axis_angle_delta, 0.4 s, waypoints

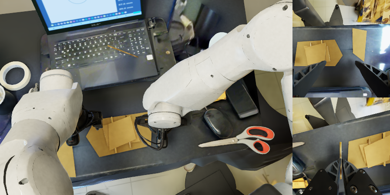R 317 -63 61, -1 -1 -100, 56 83 -1, 4. L 430 145 101, -8 4 -100, 40 92 1, 81. Camera 157 90 965, 28 -17 -94, -53 -85 0

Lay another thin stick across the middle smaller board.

right position: 4.9 8.8 -1.7; rotation: 0.07 -0.03 1.00 11.1; gripper: 0.0
left position: 1.5 10.0 0.1; rotation: -0.73 -0.59 0.35 1.4; gripper: 8.2
